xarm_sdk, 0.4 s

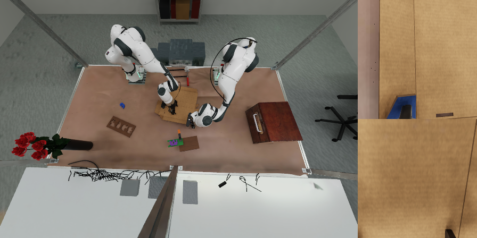R 408 -15 4, 5 30 -95, -98 21 1, 88. L 557 147 52, -25 -22 -94, -96 20 21, 0. Camera 854 35 1063, -31 -2 -95, -2 100 -1
right.set_servo_cartesian([407.7, -15.2, 4.5, 179.2, 17.8, -102.6])
right.set_gripper_position(850)
left.set_servo_cartesian([556.5, 146.6, 51.8, 167.3, -14.9, -98.2])
left.set_gripper_position(0)

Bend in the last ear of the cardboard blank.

right.set_servo_cartesian([409.1, -16.4, 19.8, 179.8, 18.1, -101.3])
left.set_servo_cartesian([553.7, 130.6, 91.7, 166.4, -15.6, -97.8])
left.set_gripper_position(4)
